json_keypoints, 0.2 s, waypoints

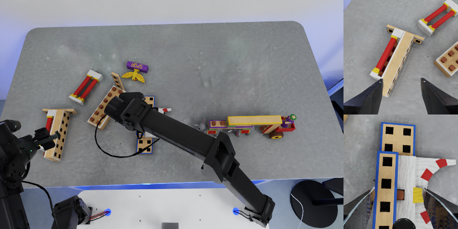R 340 96 92, 49 -4 -87, 2 -100 5, 54. L 208 388 237, 60 25 -76, 39 -92 0, 44. Camera 5 -8 847, 41 0 -91, -1 -100 0
{"right": {"points": [281.1, 100.5, 196.9, 339.1, 132.9, 90.4, 340.6, 59.3, 94.3]}, "left": {"points": [135.7, 358.0, 328.6, 220.1, 358.1, 237.4, 195.1, 417.5, 237.2]}}

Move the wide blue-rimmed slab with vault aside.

{"right": {"points": [280.3, 106.9, 192.8, 340.5, 141.8, 88.3, 339.9, 68.3, 89.3]}, "left": {"points": [135.7, 358.0, 328.7, 220.2, 358.0, 237.5, 195.0, 417.9, 237.3]}}
